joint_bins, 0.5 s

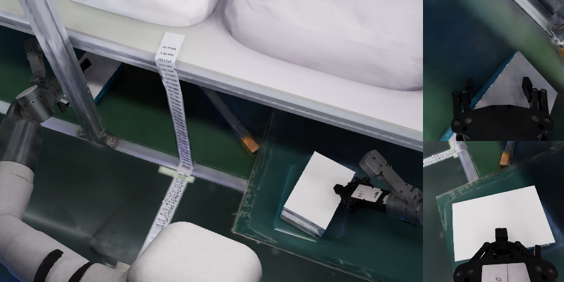R joints 83 68 -102 -91 62 11 50, 441 -177 131, 17 78 -60, 95 -29 -10, 0. L joints -17 53 10 -61 -87 26 9, 553 601 34, 80 18 -57, 48 -75 45, 70. Camera -62 -63 1279, 40 16 -90, 38 -93 0

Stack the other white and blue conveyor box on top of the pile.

126 119 131 123 145 143 108 0 128 137 135 127 129 149 102 255
